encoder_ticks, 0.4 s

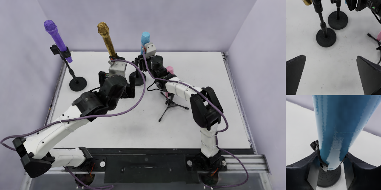R joints 32 117 85 22 6 1, 524 16 204, 88 45 -15, 46 -89 0, 40. L joints -51 70 78 -41 -38 -23, 279 110 312, 89 -12 -43, -13 -99 1, 91. Camera -162 14 960, 51 0 -86, 0 -100 0
2418,3380,3020,2298,2111,2059,40,1466,2843,2930,1579,1618,1788,91

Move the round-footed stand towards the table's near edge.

2406,3297,3046,2161,2044,2049,0,1446,2686,2618,1870,1653,1896,73
